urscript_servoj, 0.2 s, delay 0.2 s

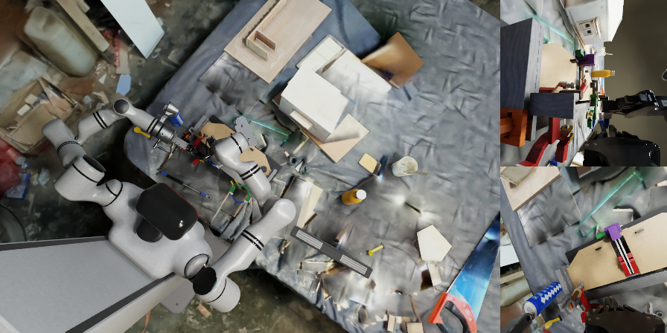R joints 85 95 -118 -76 -95 -87 275, 305 70 154, -2 34 -94, -37 -88 -31, 5. L joints -3 -82 105 97 -123 -63 -3, 261 72 155, 15 -93 -33, 2 -33 94, 12. Camera 179 -200 1321, 14 11 -98, 63 -78 0
servoj([1.4789, 1.6641, -2.0577, -1.3255, -1.6585, -1.5116, 4.7917]) # right
rq_move(236) # right
servoj([-0.0603, -1.4366, 1.8371, 1.6945, -2.1418, -1.1064, -0.0477]) # left
rq_move(206) # left

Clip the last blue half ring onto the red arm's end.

rq_move(255) # right
servoj([-0.0842, -1.4602, 1.8661, 1.7005, -2.1101, -1.0715, -0.0687]) # left
rq_move(208) # left
